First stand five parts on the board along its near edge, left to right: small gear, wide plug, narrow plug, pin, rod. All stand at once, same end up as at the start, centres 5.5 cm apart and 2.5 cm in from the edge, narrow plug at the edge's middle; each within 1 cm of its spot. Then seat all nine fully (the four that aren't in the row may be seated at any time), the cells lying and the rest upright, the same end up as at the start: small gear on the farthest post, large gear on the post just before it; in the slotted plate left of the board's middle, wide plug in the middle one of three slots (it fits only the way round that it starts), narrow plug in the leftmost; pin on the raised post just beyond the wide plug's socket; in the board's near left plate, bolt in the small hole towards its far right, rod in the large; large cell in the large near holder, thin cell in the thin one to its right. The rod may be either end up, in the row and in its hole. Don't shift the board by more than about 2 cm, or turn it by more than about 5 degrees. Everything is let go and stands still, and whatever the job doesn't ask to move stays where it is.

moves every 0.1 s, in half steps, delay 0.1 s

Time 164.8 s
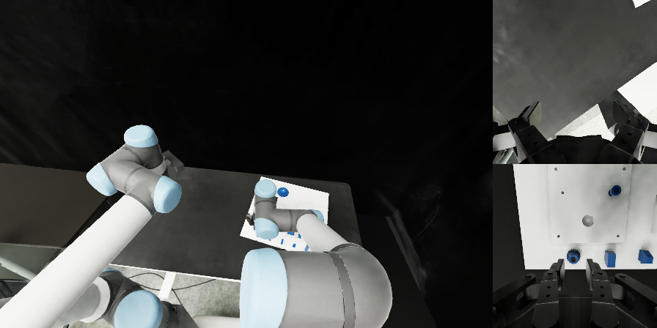C545 R519723369500600500595500470028 L429662367500600502571502430085

R496512502
hold
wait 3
R498510502
R500520500
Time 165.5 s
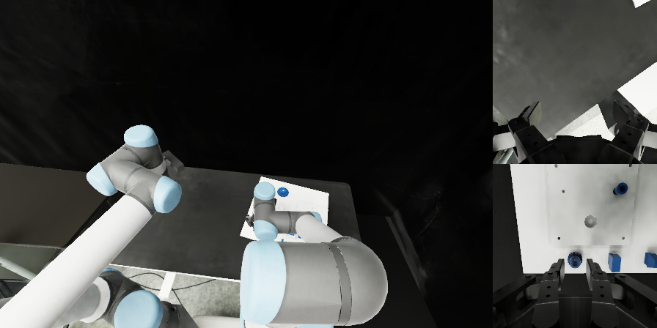C545 R519725369500600500595500470028 L429662367500600502571502430085

R500526500
R500522498
R500514500
R500506498
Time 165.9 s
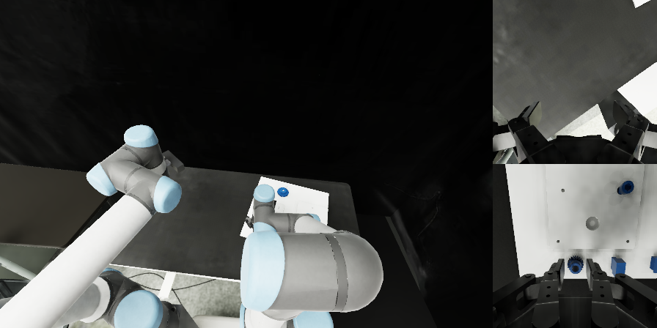C545 R519729369500600500595500470028 L429662367500600502571502430085

hold
hold
hold
R500500498500500500473
R500498498500500500473
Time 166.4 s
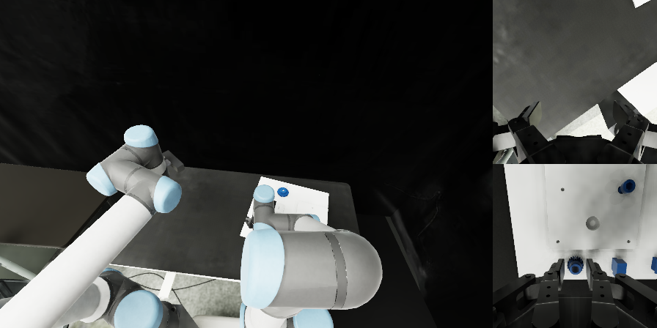C545 R519729369500600500595500470027 L429662367500600502571502430085

R500498500500500500474
R500498500500500500487
R500480500500500500487
R500460502500500500487
